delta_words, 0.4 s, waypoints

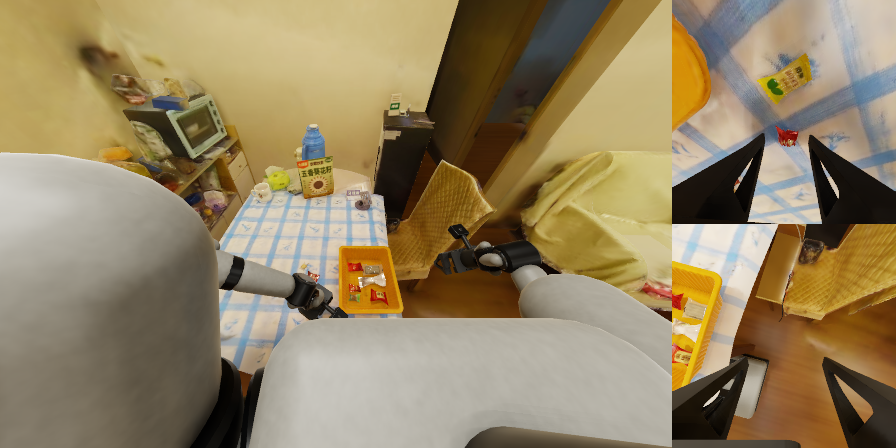R 393 563 364, -13 87 48, 97 0 26, 89. L -63 683 236, 0 100 1, -56 1 -83, 52. Base. Camera 711, 0 72 69, 100 0 0

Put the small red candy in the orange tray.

R right 0 tipaway 0 L left 2 down 13 near 4 tipaway 0 open 1
